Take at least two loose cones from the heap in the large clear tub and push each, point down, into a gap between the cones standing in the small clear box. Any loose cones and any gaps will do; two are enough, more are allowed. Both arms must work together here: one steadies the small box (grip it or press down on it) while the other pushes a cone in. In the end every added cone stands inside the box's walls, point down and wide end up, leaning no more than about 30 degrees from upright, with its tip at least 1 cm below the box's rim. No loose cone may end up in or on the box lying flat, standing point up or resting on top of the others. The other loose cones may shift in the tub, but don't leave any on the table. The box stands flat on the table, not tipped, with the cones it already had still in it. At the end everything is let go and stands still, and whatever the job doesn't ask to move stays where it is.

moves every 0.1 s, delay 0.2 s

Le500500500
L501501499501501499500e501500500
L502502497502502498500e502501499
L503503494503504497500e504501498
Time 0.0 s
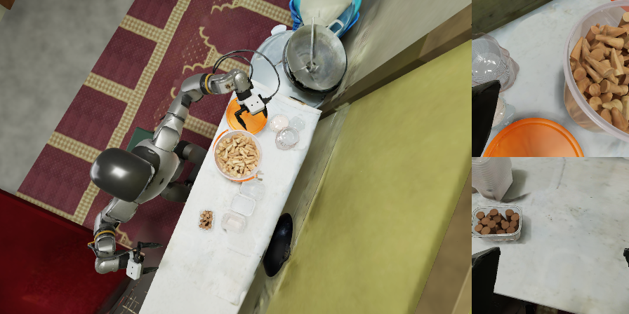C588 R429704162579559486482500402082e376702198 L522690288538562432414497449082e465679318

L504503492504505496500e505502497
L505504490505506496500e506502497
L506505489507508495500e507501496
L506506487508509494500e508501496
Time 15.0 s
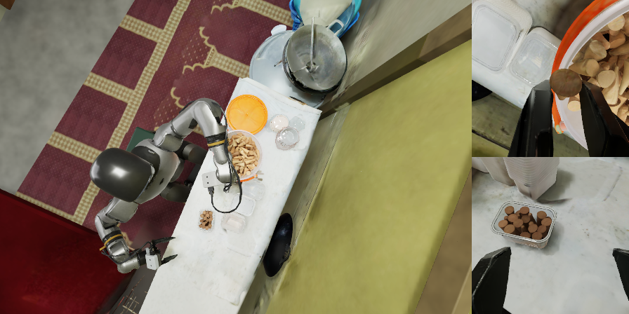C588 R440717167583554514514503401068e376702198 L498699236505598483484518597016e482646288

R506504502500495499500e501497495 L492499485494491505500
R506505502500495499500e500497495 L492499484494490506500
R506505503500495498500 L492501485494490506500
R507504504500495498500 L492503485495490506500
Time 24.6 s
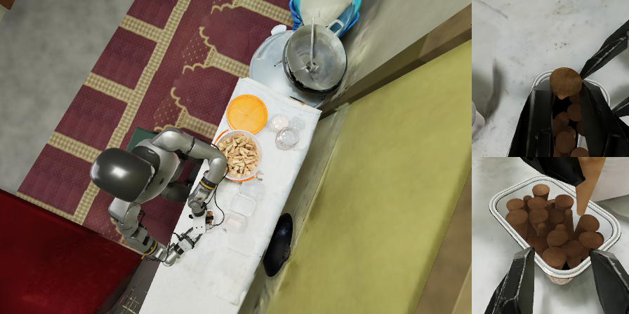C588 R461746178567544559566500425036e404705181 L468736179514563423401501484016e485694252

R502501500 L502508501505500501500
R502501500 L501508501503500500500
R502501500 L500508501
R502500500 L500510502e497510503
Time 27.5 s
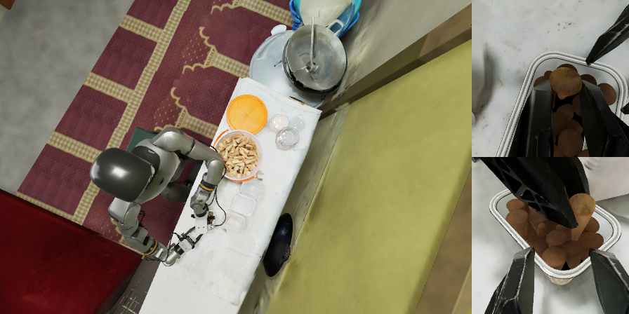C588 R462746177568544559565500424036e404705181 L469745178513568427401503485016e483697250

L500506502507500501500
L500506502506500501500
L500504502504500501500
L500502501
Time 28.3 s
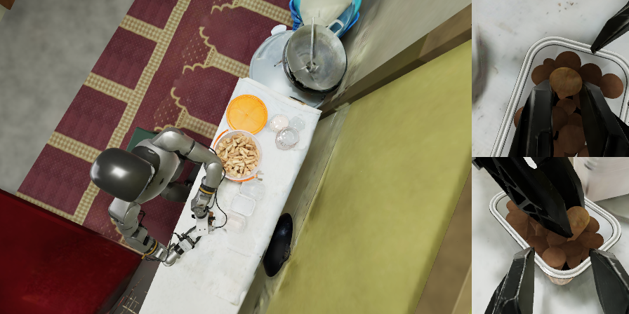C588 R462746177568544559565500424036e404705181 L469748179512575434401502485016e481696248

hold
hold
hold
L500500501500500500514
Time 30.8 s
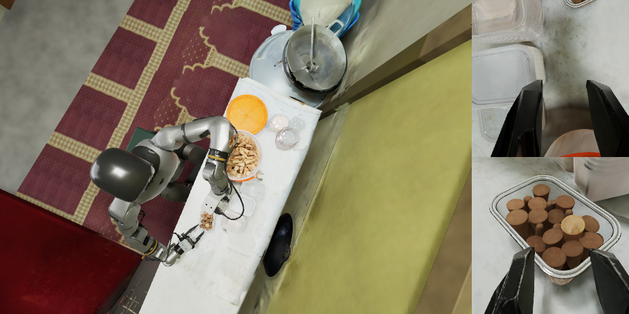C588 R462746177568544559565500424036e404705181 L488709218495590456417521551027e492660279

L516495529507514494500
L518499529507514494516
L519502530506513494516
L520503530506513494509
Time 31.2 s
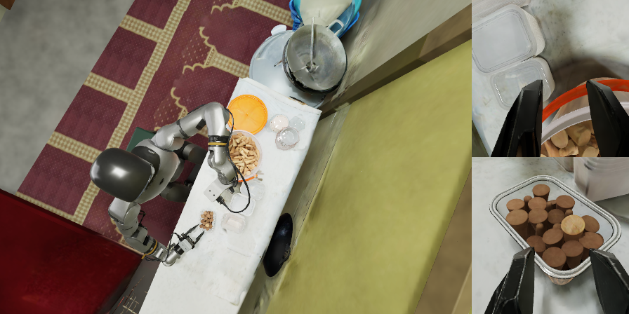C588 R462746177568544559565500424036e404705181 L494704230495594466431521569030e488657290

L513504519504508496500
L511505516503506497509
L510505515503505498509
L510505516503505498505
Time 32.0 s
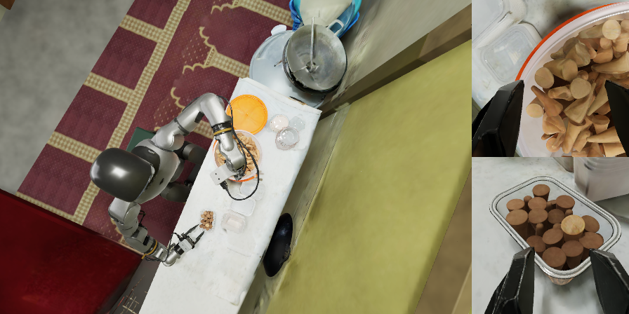C588 R462746177568544559565500424036e404705181 L501706243497597474449521584051e485659297

L506504509502502499500
L506504510
L506504510502501500500
L504503506
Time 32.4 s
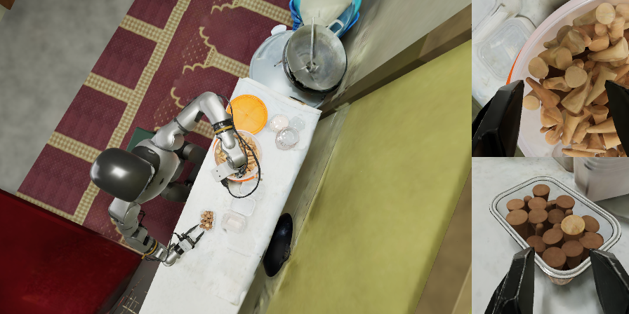C588 R462746177568544559565500424036e404705181 L503706245498597476453521586051e484660298

L503503504
L502503503
L502503503
L502503503
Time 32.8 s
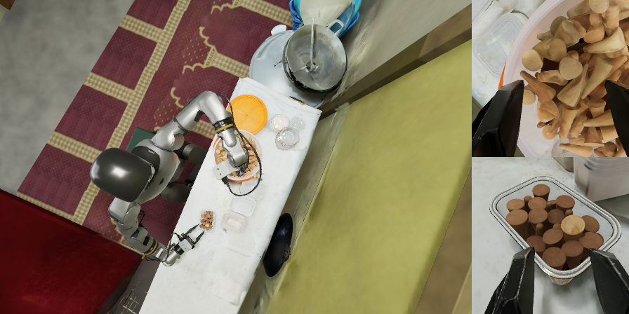C588 R462746177568544559565500424036e404705181 L503706246498597477454520587051e484660299

L502503502
L502503502
L502503502
L502502503
L502502503
L502503502
L502503502
L502503502
L503502502
L502502502
L502501502
L501502502
L501502501
L501502501
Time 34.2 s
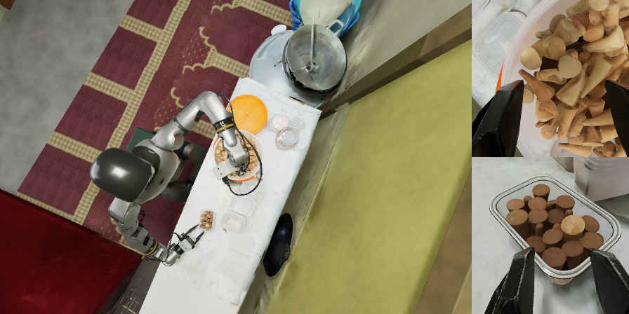C588 R462746177568544559565500424036e404705181 L504707247498597477454519586051e484660299

L501501501
L501501501
L501501501
L501501501
L501501501
L501501501
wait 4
L500503500500500499494
L500506499500501498494
L500507499500501498488
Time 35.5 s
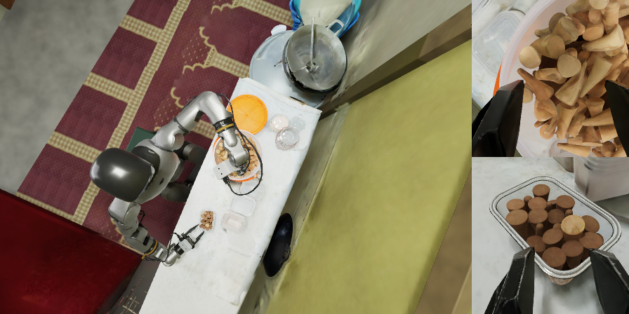C588 R462746177568544559565500424036e404705181 L504707247498597477453519586050e484660299

L500507499500501499488
L500508498500500499488
L499507498500500499489
L499507499500500499493
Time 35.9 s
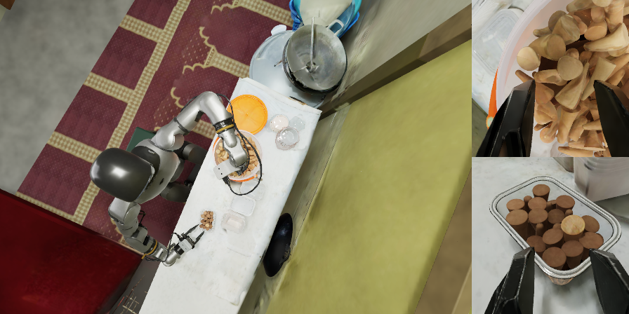C588 R462746177568544559565500424036e404705181 L504709247500597477454520586035e484661299

L499508499
L500507499
L499507499
L499507500
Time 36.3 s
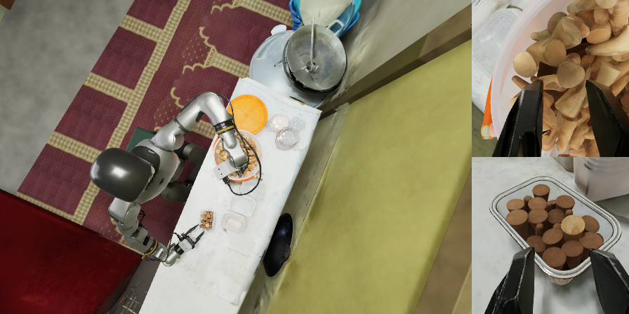C588 R462746177568544559565500424036e404705181 L504712246500597477454520586026e485661299

L499507500
L499507500
L499507499
L499505499
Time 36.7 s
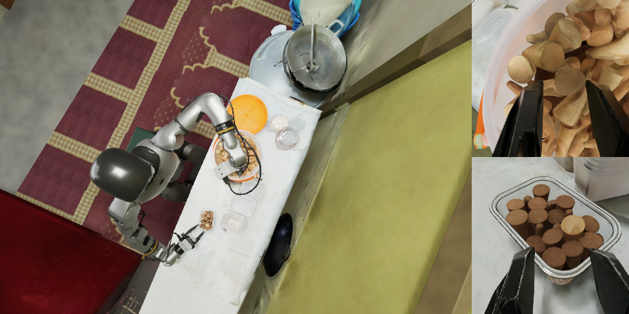C588 R462746177568544559565500424036e404705181 L504714246500597477453520586026e485662298

L499502499
L499501500499501499494
L499501500499501499494
L499500500500501499488
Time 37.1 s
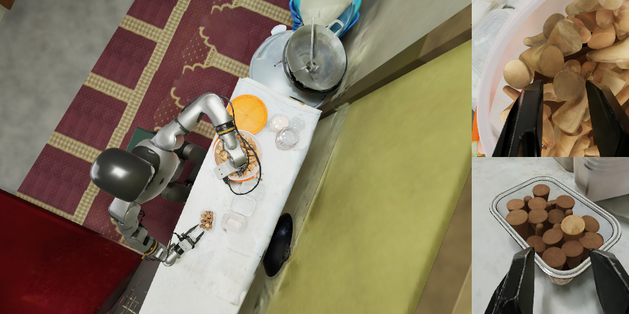C588 R462746177568544559565500424036e404705181 L504716246501597477454520586025e485662298

L499500500500501500488
L499500500500500500490
L499500500500500500491
L499500500500500500494
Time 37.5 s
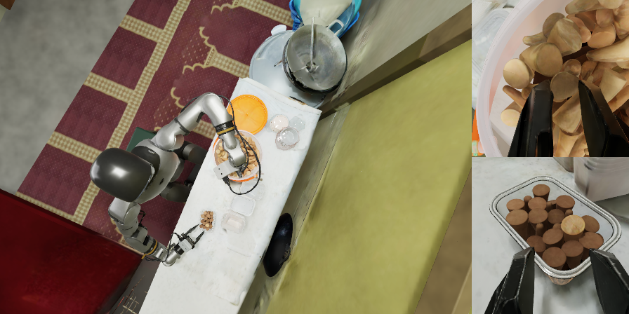C588 R462746177568544559565500424036e404705181 L504716246501597477454521586016e485662299

L500500500500500500495
L500500500500500500504
hold
hold
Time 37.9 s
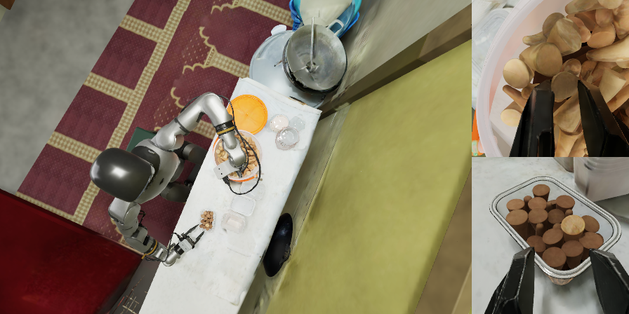C588 R462746177568544559565500424036e404705181 L504716246501597477454521586015e485662299

L500493500
L500486500
L500473500
L500465500499500500504
L500467499
L499474499499500501504
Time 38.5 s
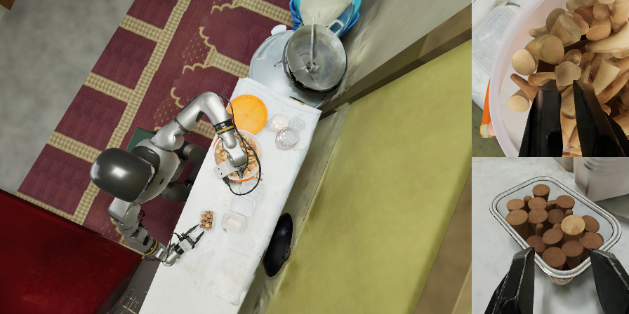C588 R462746177568544559565500424036e404705181 L505710247502598478454521587009e484661299

L500500500500500500504
L500500500500500500504
L500500500500500500504
L499496500
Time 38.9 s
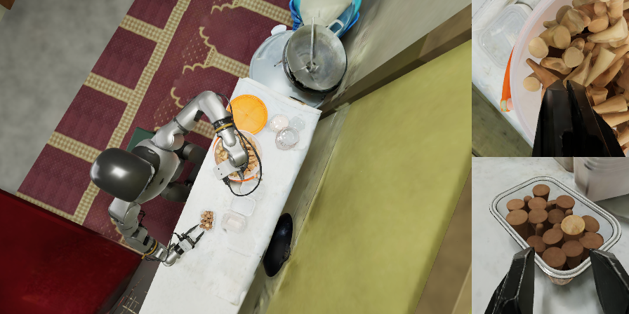C588 R462746177568544559565500424036e404705181 L505704247502597477454521586001e484659299

L500498499
L500498499
L500498499
L500505500494505498532
L500510500489509497532
L499511501489510498520
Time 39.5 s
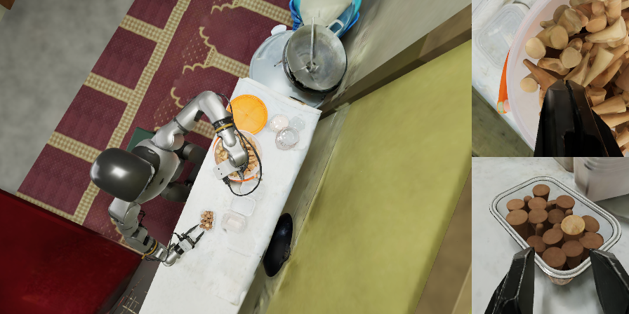C588 R462746177568544559565500424036e404705181 L505705247502597477454521586006e484660299

L498509499491510498500
L499507499491508498500
L499507500492507498500
L499507500492506498500
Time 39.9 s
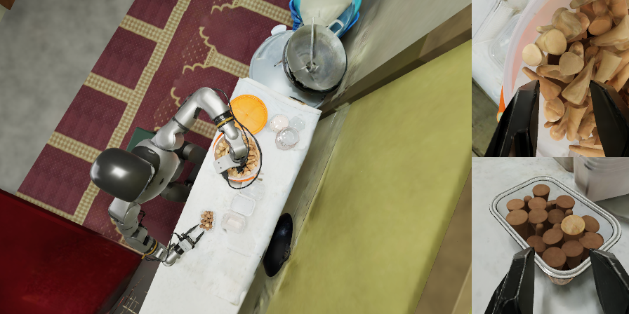C588 R462746177568544559565500424036e404705181 L505708248501594465463532587031e481662303

L499505500494505499500
L499505500494505499500
L499506500494505499500
L499505500495504499500
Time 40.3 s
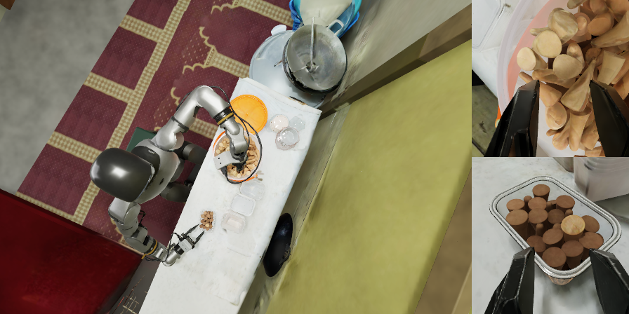C588 R462746177568544559565500424036e404705181 L505711248500591458469540586031e480663305

L499502500497502500500
hold
hold
hold
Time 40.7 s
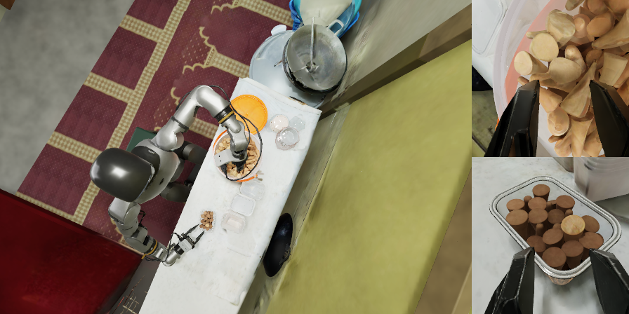C588 R462746177568544559565500424036e404705181 L505712248499589454473545585031e480664305

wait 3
L499502498500500500496
L499504497
L499506496
L499507496
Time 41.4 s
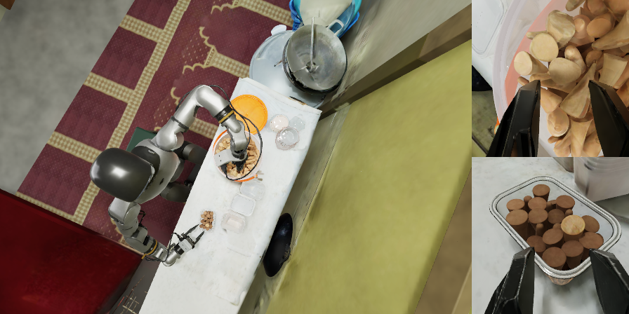C588 R462746177568544559565500424036e404705181 L505713248499588453472545585029e480664306

L499507496
L499507496
L499507496
L499506497
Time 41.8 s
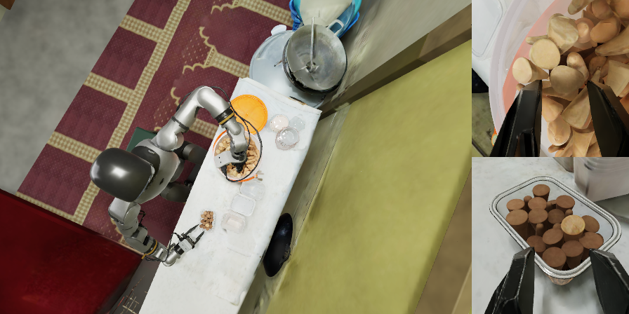C588 R462746177568544559565500424036e404705181 L505715246499588453472545585028e480664305

L500504498
L500502499
hold
hold
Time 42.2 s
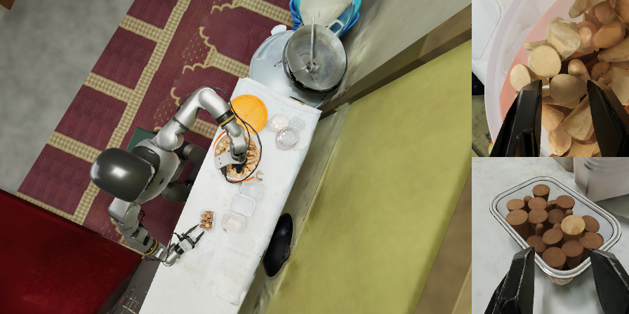C588 R462746177568544559565500424036e404705181 L505716245499588453472545585028e481664304

hold
L499502500
L499503500
L499502500500500500494
L500501500500500500494
L500500499500500500488
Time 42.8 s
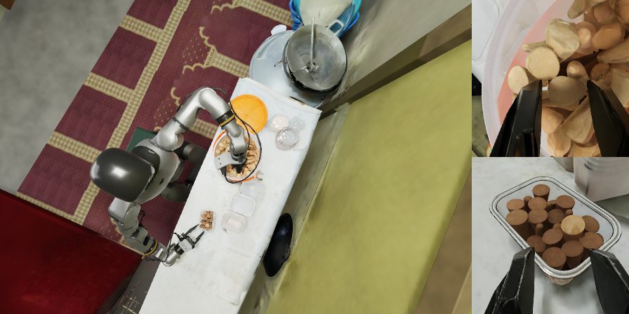C588 R462746177568544559565500424036e404705181 L505717245499588453472545585026e481664304

L500500499500501500488
L499500499500501500488
L499500499500501500494
L499500499500501500494
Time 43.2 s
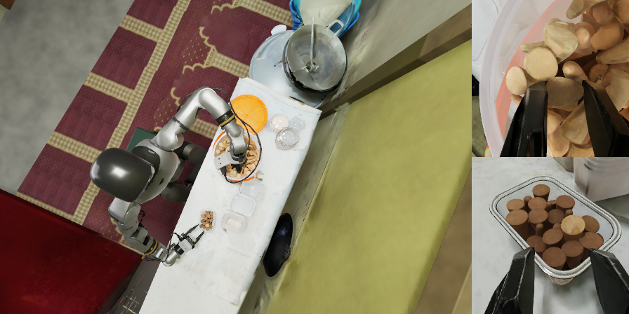C588 R462746177568544559565500424036e404705181 L505717246499588453472545585021e481665304

L499495499500501500494
L498491500500500500504
L498483500
L498478499
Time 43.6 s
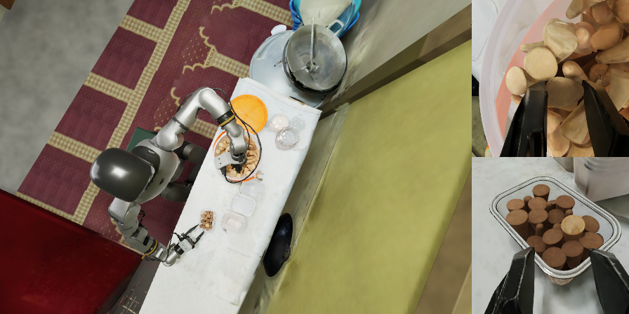C588 R462746177568544559565500424036e404705181 L504717246499589454472544585021e481664304

L499472498
L498468499
L499471499
L500476499
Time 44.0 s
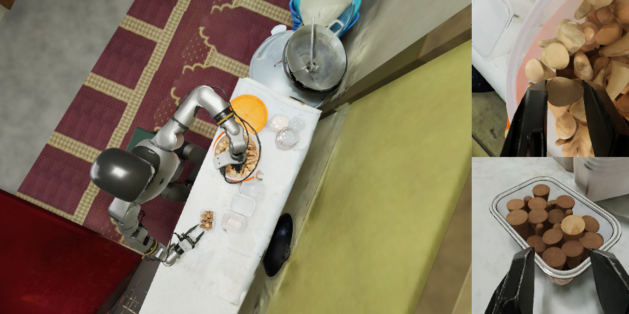C588 R462746177568544559565500424036e404705181 L504710246499589454473544585021e480663305

L501486499
L501492499
L501496499
L501497499
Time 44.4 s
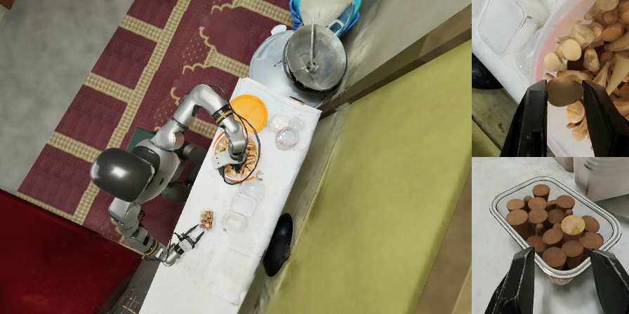C588 R462746177568544559565500424036e404705181 L504703246499589454472544585021e479662305

L501497499
L501497499
L501497499
L501497499
L501497499
L501498500
hold
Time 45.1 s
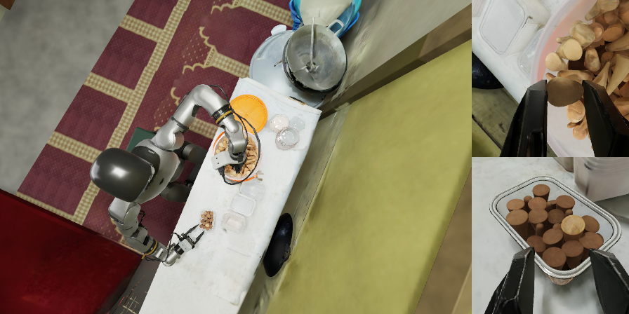C588 R462746177568544559565500424036e404705181 L504703246499589454472544585021e479662305

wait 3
L493496489500498502500
L486493479501496505500
L479492470501493507500
L477493468502491509500
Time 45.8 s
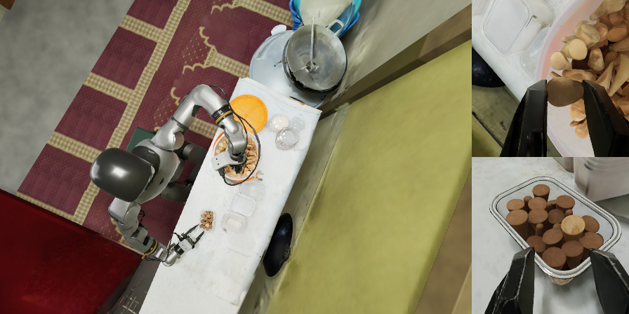C588 R462746177568544559565500424036e404705181 L503701244499588453470544585021e480661304

L477494470502491508500
L478500470502491509500
L479505470502490509500
L481508472501490508500
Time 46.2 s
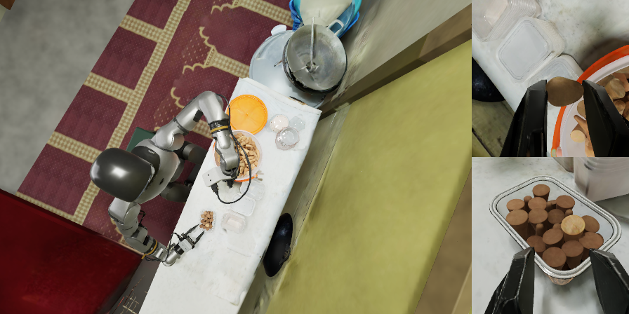C588 R462746177568544559565500424036e404705181 L495698232494589454460540582021e484659297

L483513474501490507500
L484520475501490507500
L484524475502490508500
L485526476502490508500
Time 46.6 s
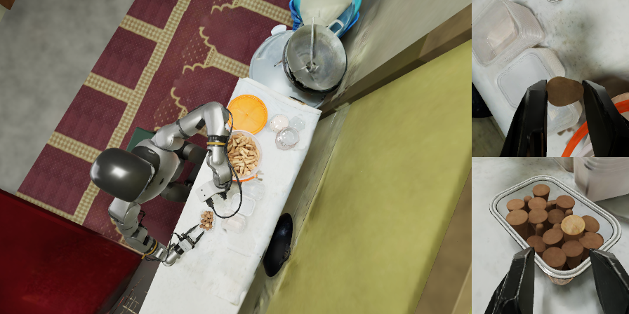C588 R462746177568544559565500424036e404705181 L487702221490589455448534578021e489657287

L487525475501490507500
L488525475501489507500
L494516484500492504500
L494516483500492504500
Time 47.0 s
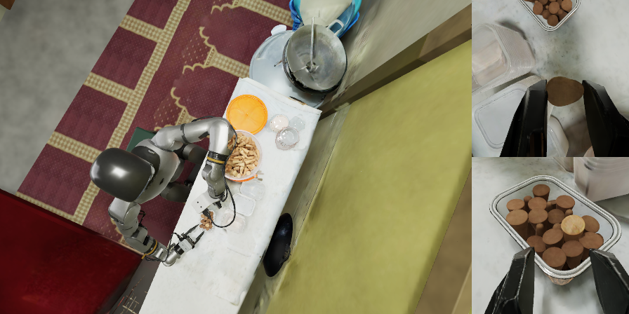C588 R462746177568544559565500424036e404705181 L479711212484589456437525574021e492660276

L492519479500492504500
L487523476501492506500
L489523475500491506500
L489523474500491506500
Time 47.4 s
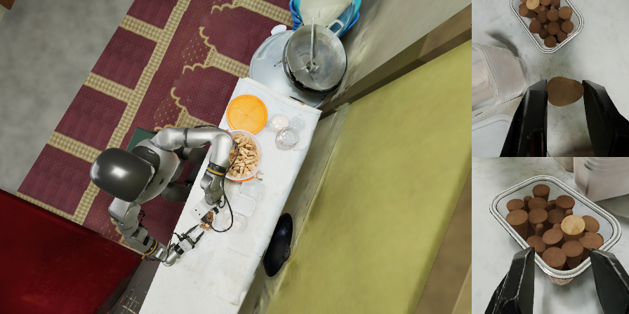C588 R462746177568544559565500424036e404705181 L474719206481588456430519568021e493665266

L492518479500492504500
L493517480500492504500
L492517480500493504500
L494514484500495503500
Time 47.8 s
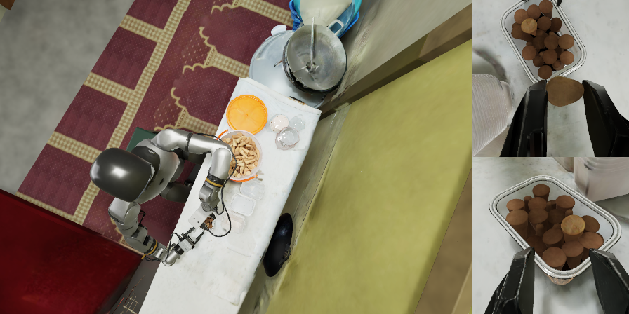C588 R462746177568544559565500424036e404705181 L469727198478587456422512561021e492672257

L497510485499495502500
L496510486499496502500
L494510487500497502500
L498505491
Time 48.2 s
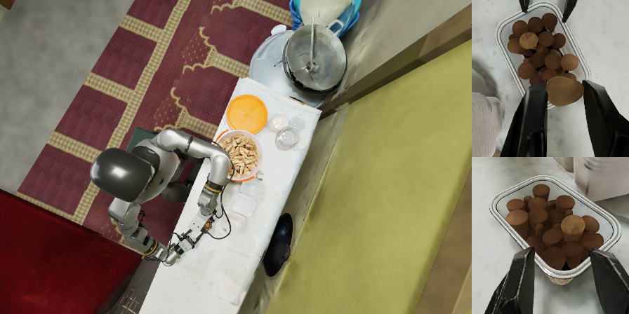C588 R462746177568544559565500424036e404705181 L466733192477586455418507556021e490677252

L499504493499498501500
L498505494
L496505494499499501500
L497505494500499500500
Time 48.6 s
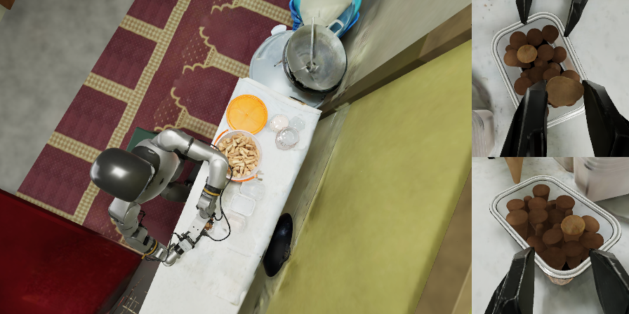C588 R462746177568544559565500424036e404705181 L465736189476586455416504553021e488680249

L498503496
L498503496500499500500
L498505496
L497504496499500500500
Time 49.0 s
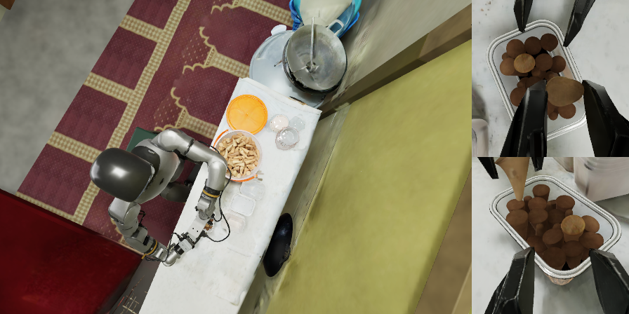C588 R462746177568544559565500424036e404705181 L463737188475586455415503552021e487682247

L499501497
hold
hold
hold
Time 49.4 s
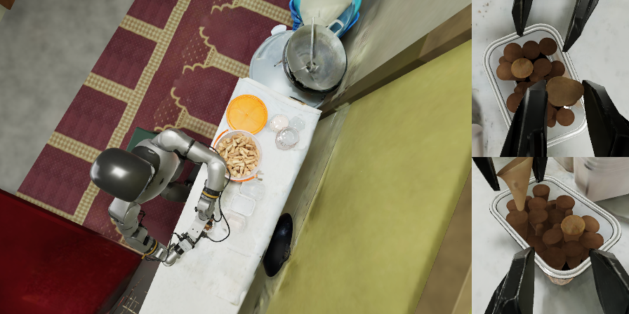C588 R462746177568544559565500424036e404705181 L463738187475585454414502551021e486683247

L501503500497501498500
L502506500495500496500
L501507500494500496500
L500506499494501496500
L500506499496501498500
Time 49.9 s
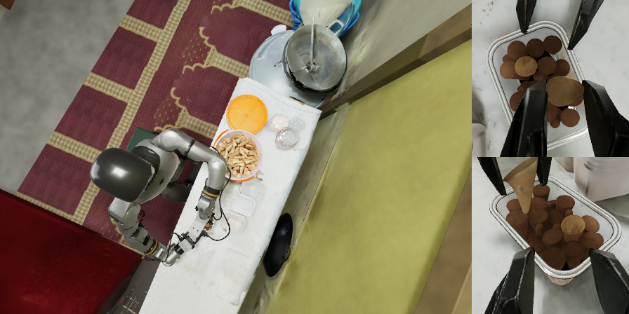C588 R462746177568544559565500424036e404705181 L463740187477584451413505550021e486684248

L499506499
L499506499
L500507499
L499507499
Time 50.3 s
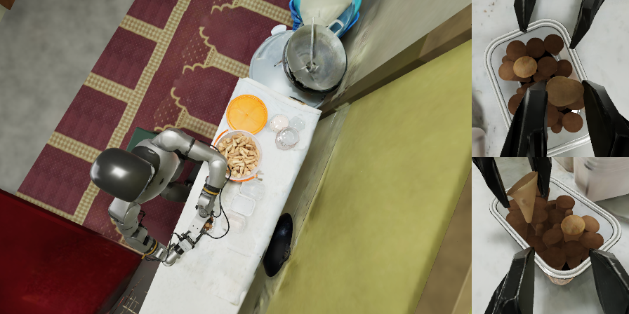C588 R462746177568544559565500424036e404705181 L463742186478583448414509549021e487686249

L499508499
L499507499
L499507500
L499504500
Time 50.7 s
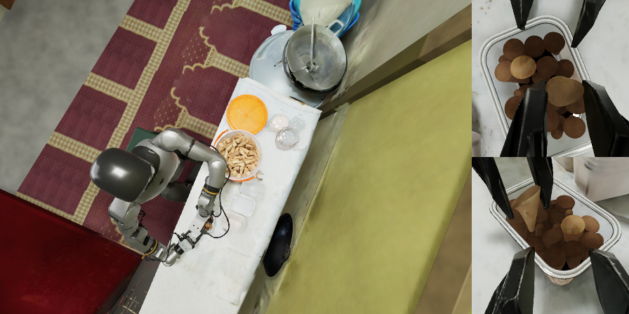C588 R462746177568544559565500424036e404705181 L463745186479582448413509549021e486688249

L499502500
hold
hold
hold
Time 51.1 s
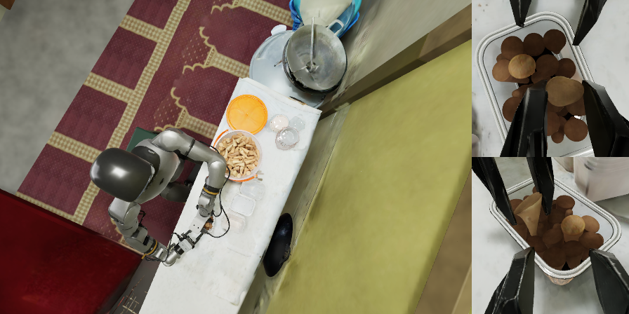C588 R462746177568544559565500424036e404705181 L463746186479582448413509549021e486689249

L499501501
L499502502
L499502501500501499514
L499501501500501499510
L498501501500501500505
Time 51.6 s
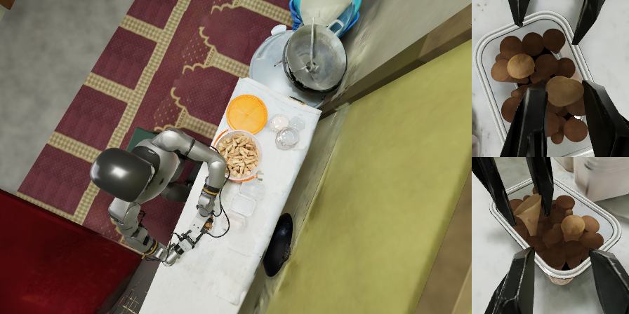C588 R462746177568544559565500424036e404705181 L463746186479582448414509550023e485689249

L496501502
L497501502
L497501502
L497501502
